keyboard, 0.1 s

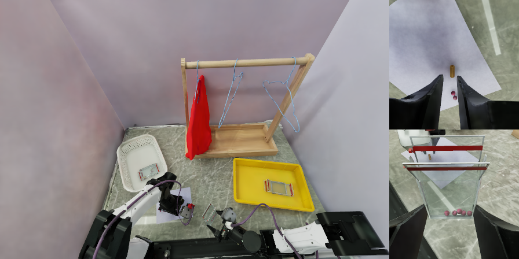R 56 784 163, -79 19 58, 59 -2 81, 66. L -145 860 230, 28 95 -10, -37 1 -93, 19. Camera 893, -2 75 66, 100 3 0

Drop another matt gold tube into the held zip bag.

R> x12
